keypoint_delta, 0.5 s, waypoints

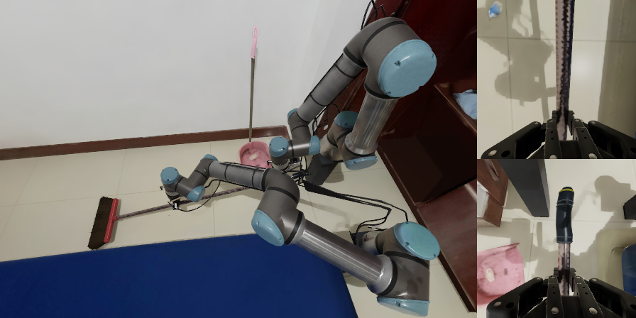R 218 968 507, 20 98 4, 14 1 -99, 22. L -327 1098 429, -12 99 -2, 14 0 -99, 22. Camera 1266, 0 84 54, 100 0 0

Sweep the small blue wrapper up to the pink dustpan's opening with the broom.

R497459507514497477507497520 L503475510504500521510500478
